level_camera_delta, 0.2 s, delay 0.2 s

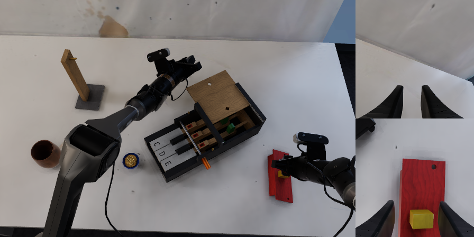R 317 805 267, -15 90 41, 98 20 -8, 44. L 33 750 601, 49 30 82, 75 -61 -23, 19. Camera 875, 0 89 46, 100 0 0

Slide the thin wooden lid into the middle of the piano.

R501506486493499524501 L523494499503512539490
